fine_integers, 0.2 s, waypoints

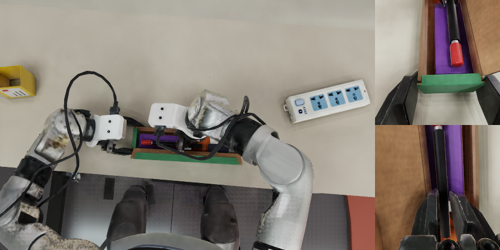R 248 17 40, -27 28 -92, 96 0 -28, 10. L 246 113 21, 5 -82 -56, -100 -6 0, 51. Camera 132 -12 852, 19 3 -98, 14 -99 0
24833,1740,3970,-19744,-19042,75,1017,24591,11264,2055,16882,-15967,8895,5126

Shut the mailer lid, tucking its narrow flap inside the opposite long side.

24787,1640,3883,-19745,-19044,115,2200,24488,11297,1856,16947,-15928,8803,3994
